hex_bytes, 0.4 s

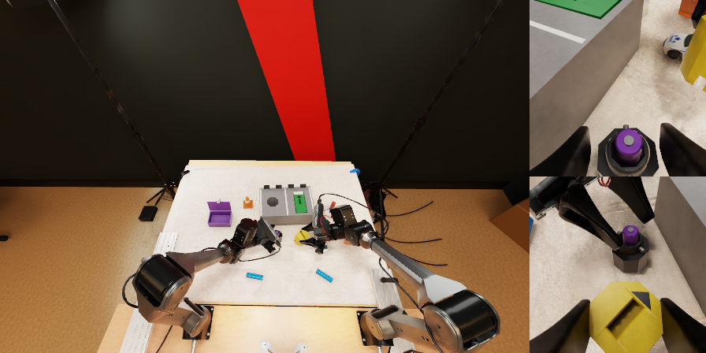R 131 771 334, -75 64 17, 24 2 97, 46. L 23 807 367, 72 53 44, 53 -1 -85, 47. Camera 876, -2 77 63, 100 3 0

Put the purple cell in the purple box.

8018028017F27F580BFFF8027FD8037FB804809896
